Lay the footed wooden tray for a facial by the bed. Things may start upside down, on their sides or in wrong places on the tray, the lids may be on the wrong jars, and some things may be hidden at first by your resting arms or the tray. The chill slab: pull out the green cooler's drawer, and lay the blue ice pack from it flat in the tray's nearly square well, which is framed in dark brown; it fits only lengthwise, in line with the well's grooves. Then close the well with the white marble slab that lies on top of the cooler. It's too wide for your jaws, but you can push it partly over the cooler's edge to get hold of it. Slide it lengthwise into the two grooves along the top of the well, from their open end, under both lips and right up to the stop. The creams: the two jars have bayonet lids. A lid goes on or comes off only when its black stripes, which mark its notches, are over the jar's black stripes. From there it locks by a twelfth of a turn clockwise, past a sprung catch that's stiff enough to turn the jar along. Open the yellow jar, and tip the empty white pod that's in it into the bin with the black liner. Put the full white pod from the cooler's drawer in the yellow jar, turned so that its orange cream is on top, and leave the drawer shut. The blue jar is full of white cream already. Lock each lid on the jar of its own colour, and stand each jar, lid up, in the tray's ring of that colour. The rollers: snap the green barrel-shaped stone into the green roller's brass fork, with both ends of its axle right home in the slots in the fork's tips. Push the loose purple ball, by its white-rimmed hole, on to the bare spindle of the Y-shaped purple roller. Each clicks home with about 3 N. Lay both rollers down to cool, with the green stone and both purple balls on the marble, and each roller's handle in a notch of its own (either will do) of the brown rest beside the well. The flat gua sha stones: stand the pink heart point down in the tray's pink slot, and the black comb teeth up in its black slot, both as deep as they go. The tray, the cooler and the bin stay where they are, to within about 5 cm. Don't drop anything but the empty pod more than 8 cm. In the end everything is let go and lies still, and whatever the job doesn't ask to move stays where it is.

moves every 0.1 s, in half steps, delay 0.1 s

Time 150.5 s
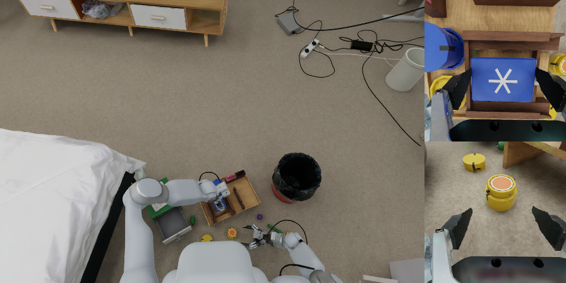C560 R537880315416550521524500597085e608774241 L509857357525596511541500409086e431722323

L496522496
L497518500
L499518499
L500514497
L499516496
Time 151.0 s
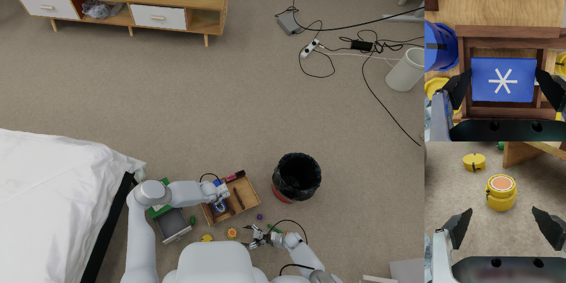C560 R537880315416550521524500597085e608774241 L509862357524596511541500409086e434725323

L500516497
L500516497
L500510497
L500504497
L499502499
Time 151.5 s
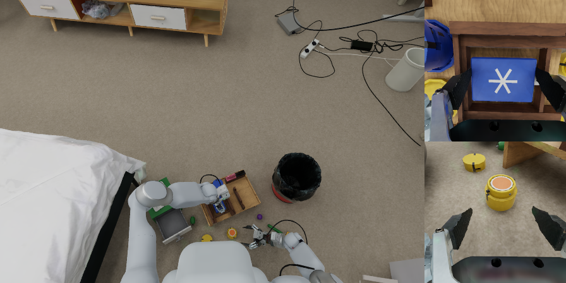C560 R537880315416550521524500597085e608774241 L509865357524596511541500409086e435727322

hold
L499502499499502501514
L499502499499502501505
hold
hold
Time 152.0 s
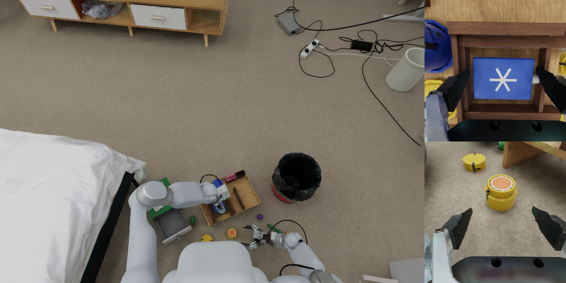C560 R537880315416550521524500597085e608774241 L509865356524597510540500408092e435727322

hold
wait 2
L500470500
L500440500
L492418480501496499500
L479416454
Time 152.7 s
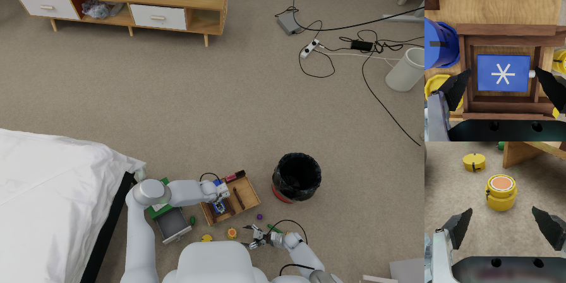C560 R537880315416550521524500597085e608774241 L508860356523597510540500408091e433723323

L472452428497496497500
L474482427497494497500
L472498422499494499500e471482492
L483500443e492476500
L479506444497498500500
